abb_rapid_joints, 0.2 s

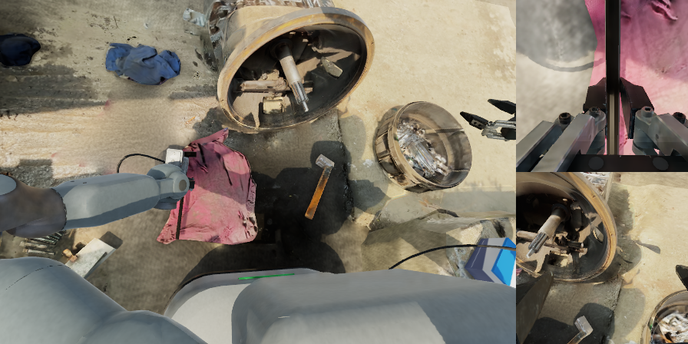R joints -133 28 103 113 64 -35 -33, 419 -456 549, 75 30 -59, 37 -93 0, 101. L joints 10 -38 83 -93 -109 12 -32, 338 229 66, 20 -10 -98, -13 -99 7, 12. Camera 150 196 1028, 22 -23 -95, -6 -97 22
T_ROB_R: MoveAbsJ [-133.0,28.4,103.0,113.0,64.2,-35.1,-32.9], vmax, fine, tool0;
T_ROB_R: g_MoveTo 101.4;
T_ROB_L: MoveAbsJ [10.1,-38.4,82.6,-92.5,-109.3,12.1,-31.7], vmax, fine, tool0;
T_ROB_L: g_MoveTo 11.8;

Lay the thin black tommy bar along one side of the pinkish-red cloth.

T_ROB_L: MoveAbsJ [10.6,-39.0,82.7,-91.7,-109.2,11.9,-31.3], vmax, fine, tool0;
T_ROB_L: g_MoveTo 0.0;
